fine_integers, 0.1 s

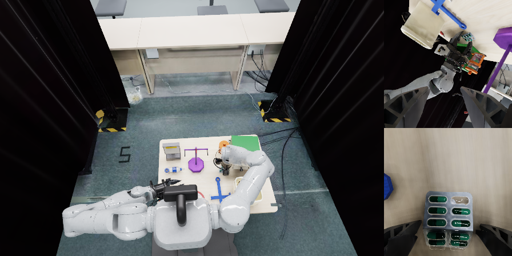R 405 -296 15, 0 -1 -100, 98 -18 0, 76. L 251 23 223, 33 -92 -21, 79 39 -48, 41. Camera -155 -43 1414, 56 -1 -83, -5 -100 -2
40535,-29581,1452,24055,20140,-72,7598,25148,2345,22286,6848,18363,-12129,4108

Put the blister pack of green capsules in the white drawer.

40573,-29372,1455,24051,20162,-39,7277,25146,2344,22276,6852,18359,-12136,4230
